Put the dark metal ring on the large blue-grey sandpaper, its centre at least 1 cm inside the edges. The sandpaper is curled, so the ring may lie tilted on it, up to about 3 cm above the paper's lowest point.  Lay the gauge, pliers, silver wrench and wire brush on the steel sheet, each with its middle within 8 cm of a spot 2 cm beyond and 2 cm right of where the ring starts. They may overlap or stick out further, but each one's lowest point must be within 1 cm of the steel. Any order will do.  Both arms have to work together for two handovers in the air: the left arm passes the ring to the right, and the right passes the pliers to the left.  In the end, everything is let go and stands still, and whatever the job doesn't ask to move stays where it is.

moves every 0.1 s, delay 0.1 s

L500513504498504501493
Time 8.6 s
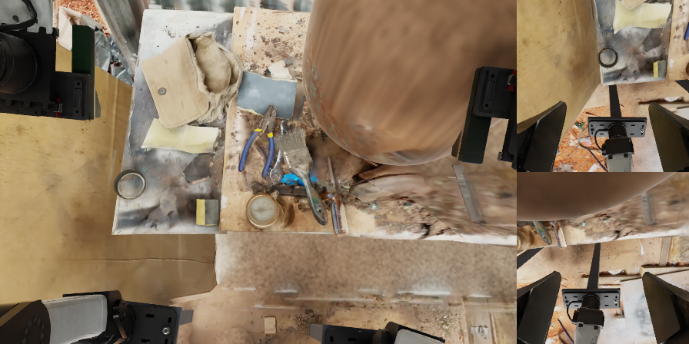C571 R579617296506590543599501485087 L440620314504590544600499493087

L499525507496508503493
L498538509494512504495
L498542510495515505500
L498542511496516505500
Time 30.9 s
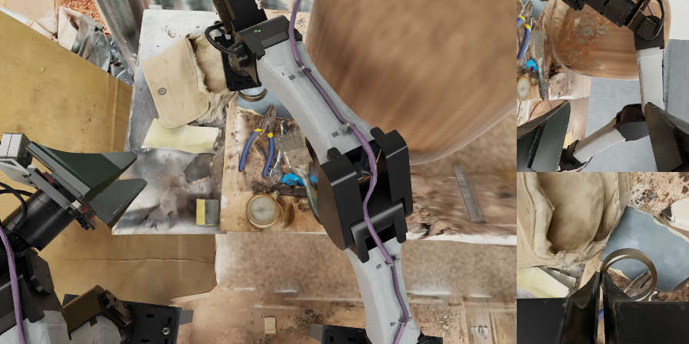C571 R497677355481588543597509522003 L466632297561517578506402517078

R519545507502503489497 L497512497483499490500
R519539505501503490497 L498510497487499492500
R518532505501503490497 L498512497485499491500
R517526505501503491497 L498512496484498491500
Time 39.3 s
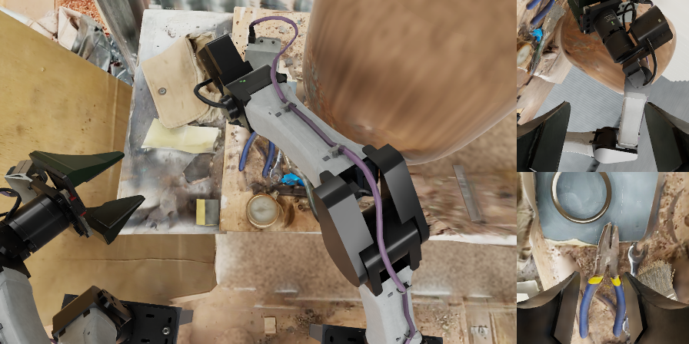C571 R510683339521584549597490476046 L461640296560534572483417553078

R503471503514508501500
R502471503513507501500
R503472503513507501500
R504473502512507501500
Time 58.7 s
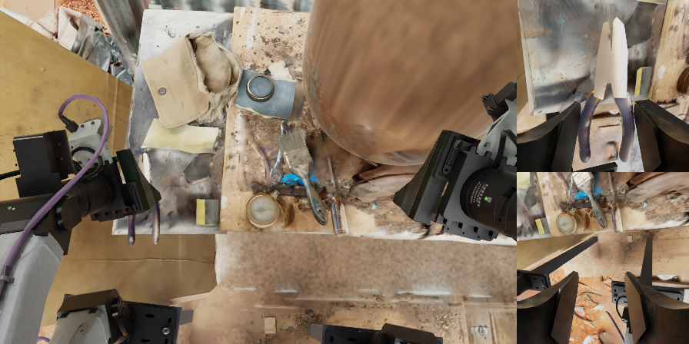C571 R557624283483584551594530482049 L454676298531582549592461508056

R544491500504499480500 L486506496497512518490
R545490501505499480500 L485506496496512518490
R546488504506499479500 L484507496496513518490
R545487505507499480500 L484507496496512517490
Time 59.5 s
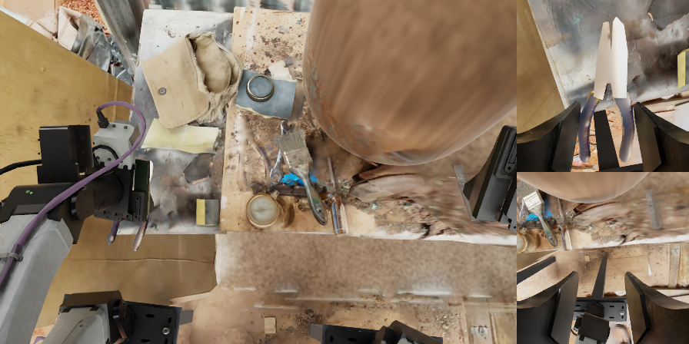C571 R577618285504580560599506486049 L449683298519590539597488480056

R509497501501501495500 L487521502499505511490
R509497501501502495500 L489518499498503509490
R507497501501502496500 L491517498498502507490
R506498501501502497500 L492515498498501506490
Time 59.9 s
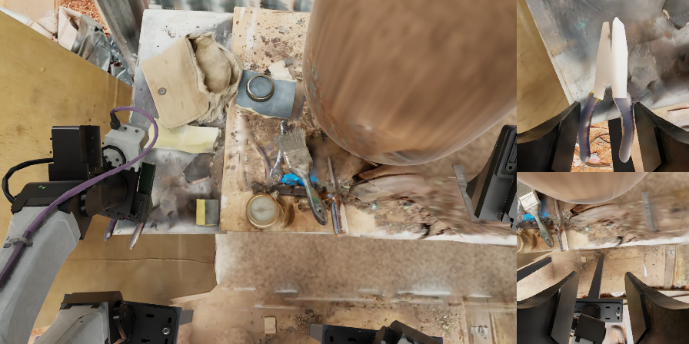C571 R578618286505580560599504487049 L448687299516590539597493476056

R503498500 L493516497498500506490
L493515496497500506490
L494515495497500505490
L494515495497500505490
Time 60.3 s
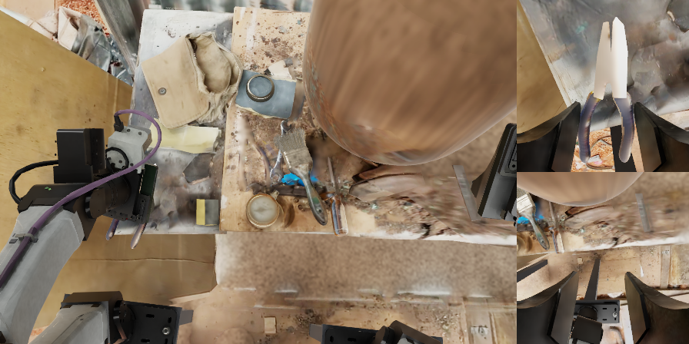C571 R579618286508579560599501485049 L448690300516590540597493475056

L493513495497500505490
L493510495497500505490
L493508495497500505490
L493507494497500505490
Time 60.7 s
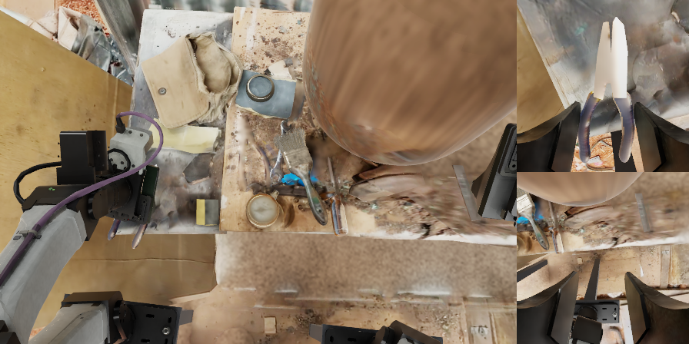C571 R579618286508579560599501485049 L448691301516590541597494475056

L493508493496499505490
L493508493496499505490
L494507493497500505490
L496504495498500503490
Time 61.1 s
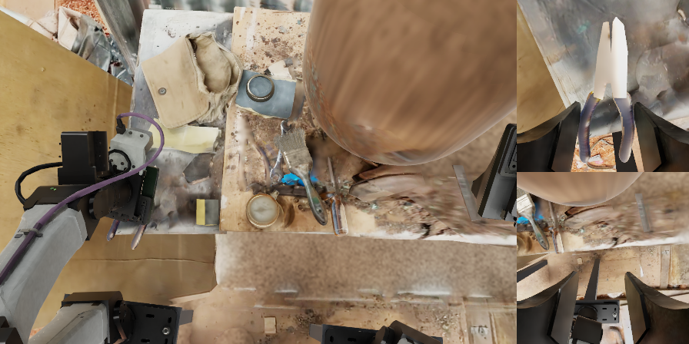C571 R579618286508579560599501485049 L447693299514591539597496476056

L498501498
hold
hold
hold
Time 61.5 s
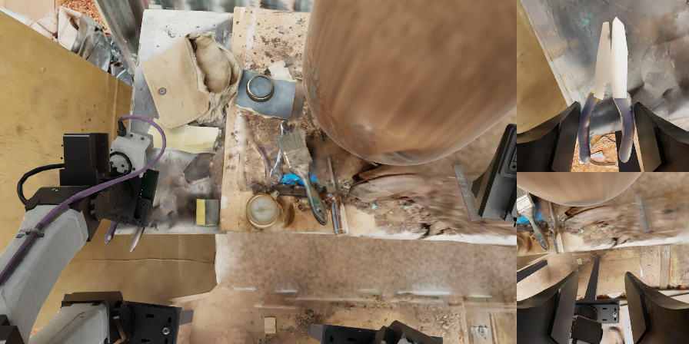C571 R579618286508579560599501485049 L446693299512592538597497476056

hold
L501499499500500500514
L500499499500500500512
L500500499500500500510
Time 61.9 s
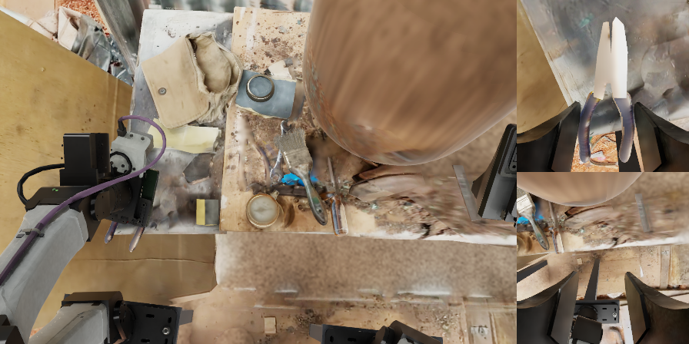C571 R579618286508579560599501485049 L446693299512592538597497475062

L500500500
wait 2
L500490500
L500480501
L503463502499499500500
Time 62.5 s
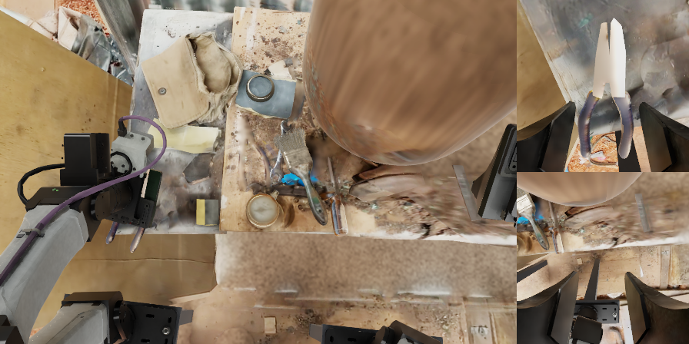C571 R579618286508579560599501485049 L446693299512592538597497475067

L505450503498498500500
L517456504494494500500
L527470502489488500500
L534484500485484500500
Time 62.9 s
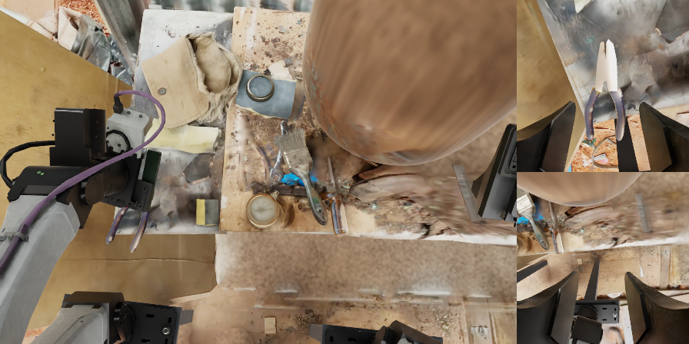C571 R579618286508579560599501485049 L452677305513590541597498474067

L534492500484481501500
L534492502487479502500
L534491504490478503500
L521494501493481503500
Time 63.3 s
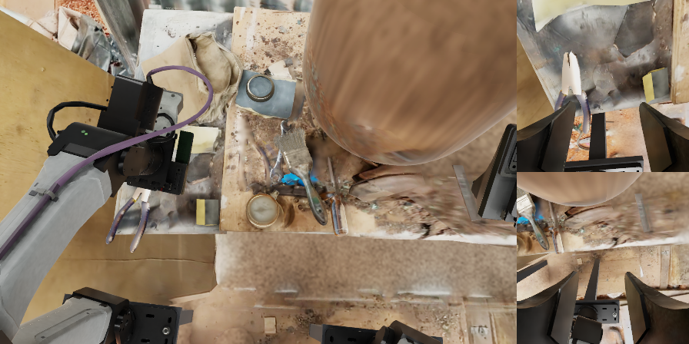C571 R579618286508579561599501485049 L465674308508594532599497484067

L521496500494482504473
L525497499495482505473
L535496502495482505483
L524497501497485504500
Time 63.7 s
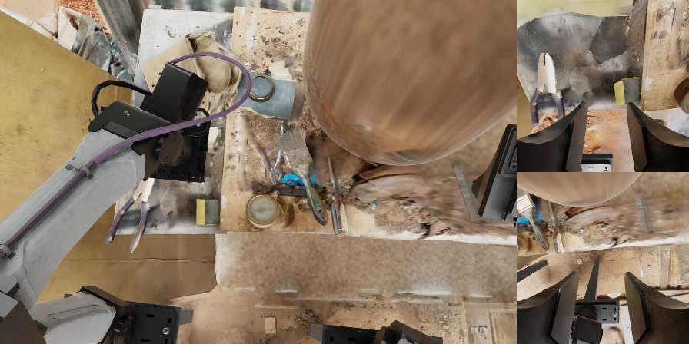C571 R579618286508579561599501485049 L476672309503596529600498495041

L522499499498484505500
L524500497498484506500
L534500498499484506500
L524500498499487505500
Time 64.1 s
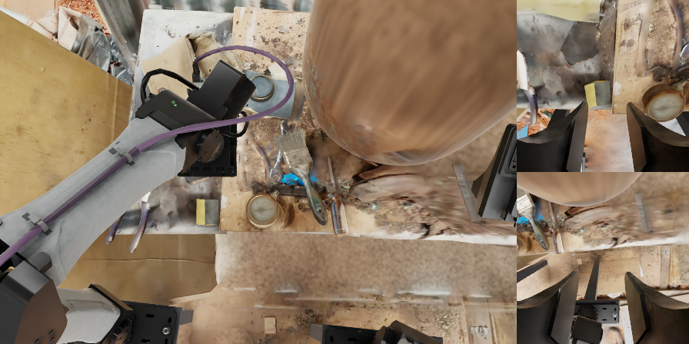C571 R579618286508579561599501485049 L486672309499596530600500503041

L521501496500486505500
L522502494501485506500
L531502494502485506500
L522503494502488506500
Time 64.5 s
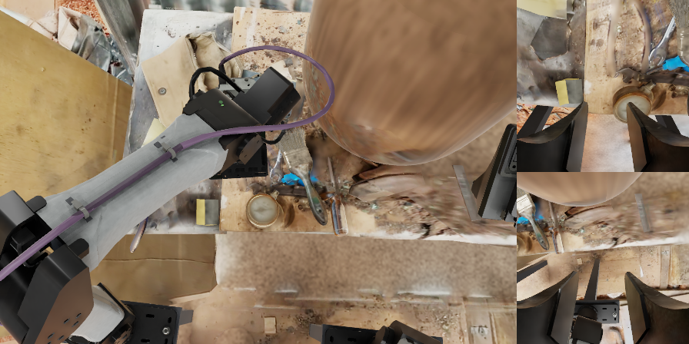C571 R579618286508579561599501485049 L497671309495595531599501511041

L520503493503487505500
L520504491504486506500
L529505491505486506500
L521505492503489505500
